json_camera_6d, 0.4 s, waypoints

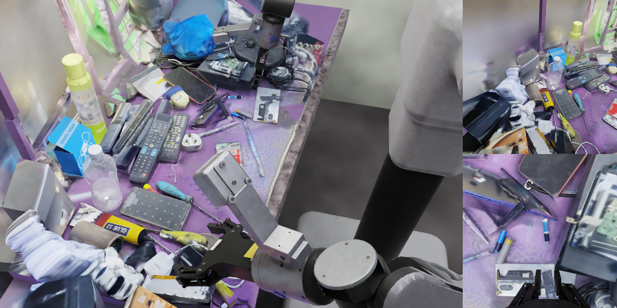R 69 -205 1211, -15 65 75, 16 -73 66, 17. L -46 134 594, -64 4 77, 60 -60 53, 70. Camera 818, -1 -68 -74
{"right": {"position": [0.069, -0.205, 1.211], "rotation": [-0.975, -0.221, -0.005, 0.163, -0.730, 0.664], "gripper": 0.017}, "left": {"position": [-0.046, 0.134, 0.594], "rotation": [-0.484, -0.800, -0.353, 0.602, -0.598, 0.530], "gripper": 0.070}}

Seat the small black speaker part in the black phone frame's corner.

{"right": {"position": [0.022, -0.197, 1.208], "rotation": [-0.879, -0.477, 0.001, 0.373, -0.687, 0.624], "gripper": 0.017}, "left": {"position": [-0.046, 0.134, 0.594], "rotation": [-0.484, -0.800, -0.353, 0.602, -0.598, 0.530], "gripper": 0.070}}
